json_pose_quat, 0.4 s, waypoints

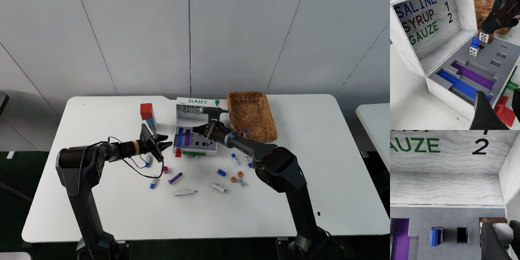R 485 -56 86, 57 -6 -82, -10 -100 0, 19. L 416 137 114, 44 -79 -42, -87 -49 0, 29. Camera -89 43 963, 55 -2 -84, -2 -100 1
{"right": {"position": [0.485, -0.056, 0.086], "rotation": [0.016, 0.952, -0.046, 0.301], "gripper": 0.019}, "left": {"position": [0.416, 0.137, 0.114], "rotation": [0.274, 0.726, -0.427, 0.464], "gripper": 0.029}}

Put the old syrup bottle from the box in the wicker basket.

{"right": {"position": [0.486, -0.054, 0.115], "rotation": [0.018, 0.952, -0.048, 0.302], "gripper": 0.009}, "left": {"rotation": [0.274, 0.726, -0.427, 0.465], "gripper": 0.030}}
